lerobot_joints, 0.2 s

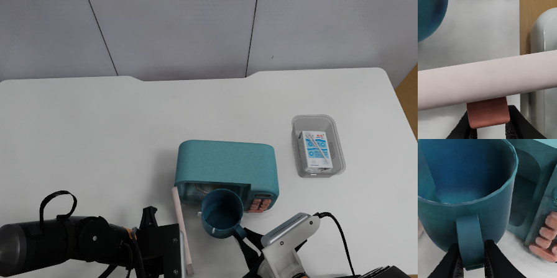R joints 108 87 -7 89 -61 -20, 125 -105 130, 72 47 -52, 53 -85 -2, 14. L joints -57 86 -30 -49 18 74, 102 32 99, -3 -50 -87, -100 -4 6, 19. Camera 11 -30 720, 49 -3 -87, -6 -100 0
{"right_j1.pos": 108.1, "right_j2.pos": 86.9, "right_j3.pos": -6.6, "right_j4.pos": 88.9, "right_j5.pos": -60.8, "right_j6.pos": -19.9, "right_grip.pos": 14, "left_j1.pos": -57.4, "left_j2.pos": 86.0, "left_j3.pos": -29.6, "left_j4.pos": -49.3, "left_j5.pos": 18.3, "left_j6.pos": 74.1, "left_grip.pos": 19}

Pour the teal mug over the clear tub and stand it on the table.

{"right_j1.pos": 105.0, "right_j2.pos": 65.9, "right_j3.pos": -3.8, "right_j4.pos": 90.9, "right_j5.pos": -54.9, "right_j6.pos": -41.9, "right_grip.pos": 0, "left_j1.pos": -57.4, "left_j2.pos": 86.0, "left_j3.pos": -29.6, "left_j4.pos": -49.3, "left_j5.pos": 18.3, "left_j6.pos": 74.1, "left_grip.pos": 17}
